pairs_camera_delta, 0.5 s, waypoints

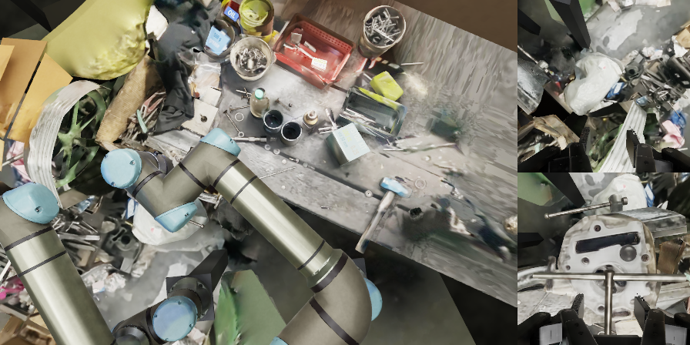R -236 -8 946, 8 0 100, -83 -56 6, 59. L -571 65 840, 0 10 100, -94 34 -3, 44. Camera 1229, 0 -9 -100

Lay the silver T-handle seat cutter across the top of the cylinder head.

R: position x=-1 y=-3 z=-24 rotation rx=+0.1 ry=+0.0 rz=+0.5 grip=+2 | L: position x=+0 y=+0 z=+0 rotation rx=+0.0 ry=+0.0 rz=+0.0 grip=+1
